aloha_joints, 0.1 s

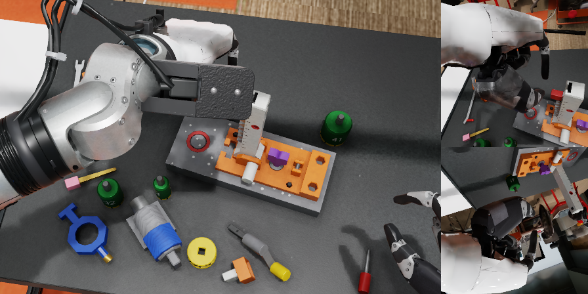R joints 12 -68 13 8 -14 -44 -43, 283 -187 219, 56 71 -42, 64 -6 76, 28, tips 11 84 183, 0 126 182, -11 82 116, -28 85 117, -46 87 119. L joints -89 39 -70 12 -16 46 -27, 413 6 197, -3 -33 -94, -99 15 -2, 20, tips 6 -85 182, -4 -123 179, -16 -84 118, -33 -83 117, -51 -87 118. Camera 93 -33 765, 40 6 -91, 14 -99 0
[-1.561, 0.688, -1.217, 0.217, -0.273, 0.796, -0.472, 0.20, 0.006, -0.085, 0.182, -0.004, -0.123, 0.179, -0.016, -0.084, 0.118, -0.033, -0.083, 0.117, -0.051, -0.087, 0.118, 0.215, -1.190, 0.228, 0.144, -0.252, -0.761, -0.753, 0.29, 0.011, 0.084, 0.183, 0.000, 0.126, 0.182, -0.011, 0.082, 0.116, -0.028, 0.085, 0.117, -0.046, 0.087, 0.119]

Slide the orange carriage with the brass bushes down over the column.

[-1.566, 0.690, -1.210, 0.212, -0.279, 0.799, -0.471, 0.27, 0.006, -0.086, 0.182, -0.004, -0.122, 0.179, -0.016, -0.084, 0.118, -0.033, -0.083, 0.117, -0.051, -0.087, 0.118, 0.215, -1.190, 0.228, 0.144, -0.252, -0.761, -0.753, 0.36, 0.011, 0.084, 0.183, 0.000, 0.126, 0.182, -0.011, 0.082, 0.116, -0.028, 0.085, 0.117, -0.046, 0.087, 0.119]
